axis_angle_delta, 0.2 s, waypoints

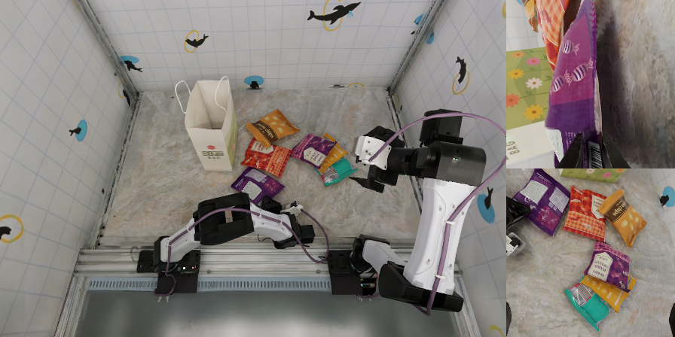R 182 -237 349, 49 53 -69, 87 -26 42, 96. L 210 -12 28, 89 25 -38, -37 -10 -92, 11. Camera -174 0 943, 49 3 -87, 1 -100 -3

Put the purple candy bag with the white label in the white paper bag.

right position: 0.1 0.0 0.0; rotation: -0.72 -0.61 0.34 0.5
left position: -1.4 1.1 4.4; rotation: 0.58 0.39 -0.72 0.2; gripper: 0.3
